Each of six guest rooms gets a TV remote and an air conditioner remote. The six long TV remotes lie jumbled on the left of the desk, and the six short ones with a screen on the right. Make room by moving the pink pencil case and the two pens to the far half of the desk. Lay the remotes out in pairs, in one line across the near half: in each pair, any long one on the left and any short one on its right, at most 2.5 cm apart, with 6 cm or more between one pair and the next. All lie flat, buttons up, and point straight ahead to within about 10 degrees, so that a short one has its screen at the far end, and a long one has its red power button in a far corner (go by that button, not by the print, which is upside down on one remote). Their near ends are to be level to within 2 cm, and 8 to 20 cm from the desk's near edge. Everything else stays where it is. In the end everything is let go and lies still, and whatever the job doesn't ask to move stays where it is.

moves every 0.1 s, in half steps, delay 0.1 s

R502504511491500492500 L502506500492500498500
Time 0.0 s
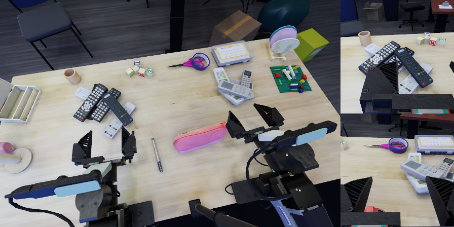C566 R567624311472513595596500529096 L453619290481506598598506519097

R502506519483500482500 L504514501484500499500
R504506542468496465500 L510530500462500496500
R507480558465492452500 L516530499446502495500
R507472575458484443500 L517526497436500493492
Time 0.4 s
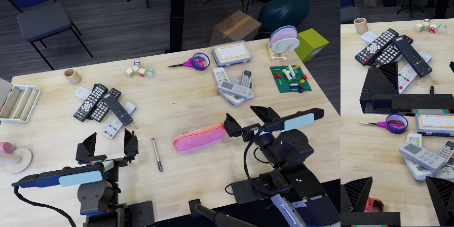C566 R568631316476539589595493529096 L455627291484525596599507515097

R505480576453476438500 L513536496430498494492
R508500571446470436494 L512548492426498493492
R512522560438468434494 L512554490424498491500
R518532551429466437495 L513554488424500491494
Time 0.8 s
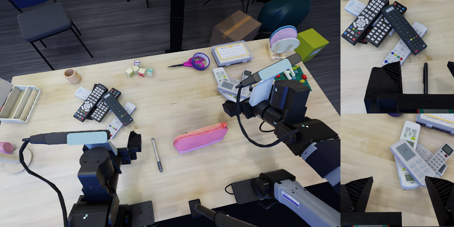C566 R567629332482569570586476546091 L458634292488562578599508509087

R526536544425464438500 L519550487427502489495
R531540537418462439500 L523550486427504487494
R536542526414460440500 L530550484425506485500
R537542507415462448500 L530540484434506485495
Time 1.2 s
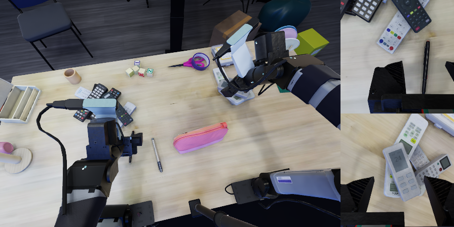C566 R566632349494591541568474568090 L459645293490588546600508506080

R538538491415464454500 L532534482440506484500
R536530464430472463495 L529522479456506487500
R532522451440480472495 L525512478465506489500
R529514435455486479500 L520502480479504492500
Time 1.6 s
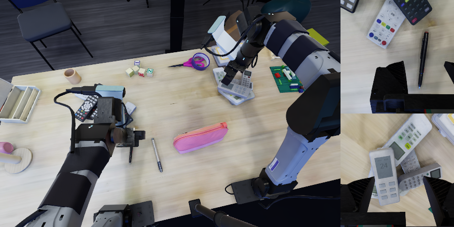C566 R568636357506599516554484583085 L461651293495597523600504502077

R524508444466492485500 L516496483487502493500
R520508451476496489500 L515494487491502494500
R518506463479496492500 L515494489493502495500
R515508468483498493500 L514494491493502495500
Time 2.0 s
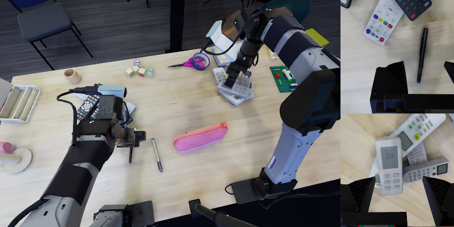C566 R569636354508599509551488585085 L462651291496598520600503502077

R512508470483498493500 L511494494495502495500
R511510474485498493500 L507498495
R508508479489500496500 L503500495
R507504487493500496500
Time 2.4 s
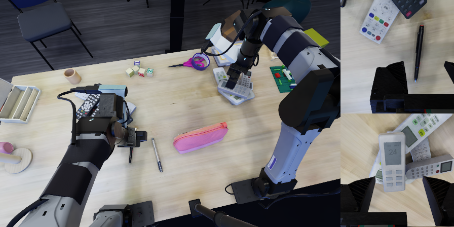C566 R570638351511599503550492586085 L463650291499598518600501501077

R504498493
hold
hold
hold
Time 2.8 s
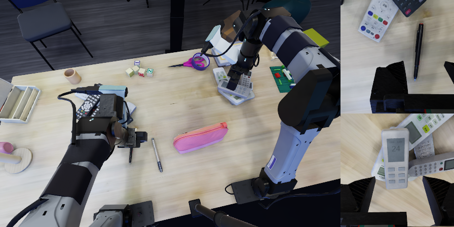C566 R571637350512599501550493586085 L464650290499598517600501501077

hold
hold
R500516500498500500500 L498518498494500501472
R502532498494500499500 L497536493488500500472
R505552497488500498500 L498556487480500500473
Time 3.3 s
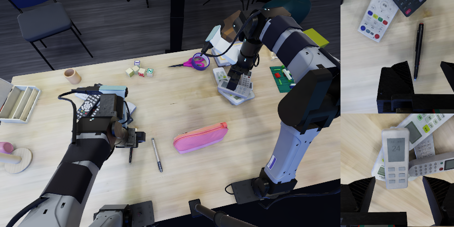C566 R571638350512599501550493586085 L464652290499599514600501501050

R505570495484500497500 L499568485476500499487
R507570495484500497500 L498562487480500500493
R507562495488502498500 L498554491485500501500
R506544499494502499500 L498536498492500500500
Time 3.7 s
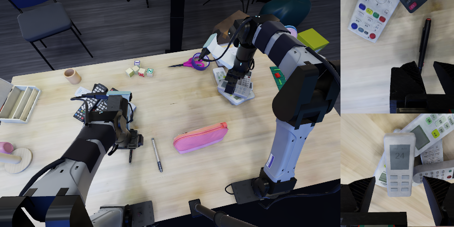C566 R571647349514599492549500587085 L464662287499600500600501501037

R505532503 L498528498
R505524507 L498520498
R505520507 L498514500
R505520505 L498512498
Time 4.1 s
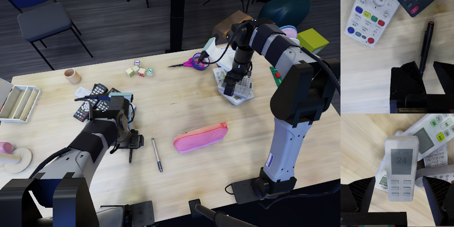C566 R571648349514599491549501587085 L463664287499600498600501501037

R505520503 L499512496
R505520503 L499512494
R505518505 L499512494
R505512505 L500512492
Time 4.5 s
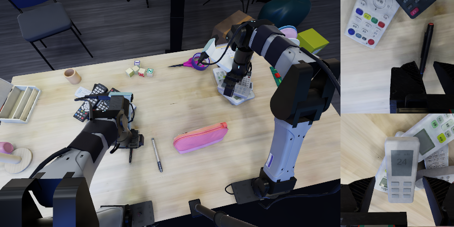C566 R571650348514599490549501587085 L463664288499600499600501501037

R505508505 L500510492
R504504503 L499506494
hold
hold
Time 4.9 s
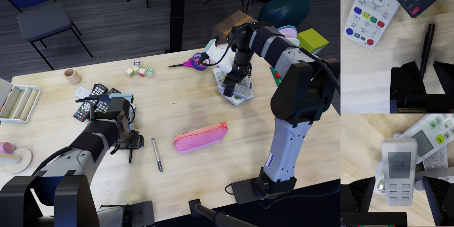C566 R572651349514599491550501587085 L463665287499600498600501501037

hold
hold
R500500500498500500460 L498500498498500500464
R500500500498500500460 L498500498498500500464
R500498500500500500460 L498500498498500500486
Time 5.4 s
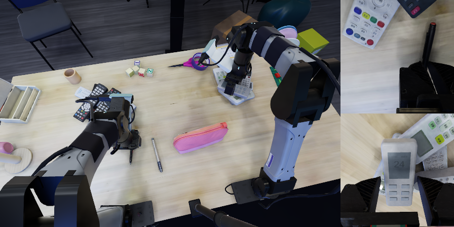C566 R572651349514599491550501587051 L463665287499600498600501501012

R500496500500500502460 L500500498500500500489
R500496500500500502460 L500500500500500500489
R498496500500500502460 L500500500500500500489
R500474500504500501490 L500476500
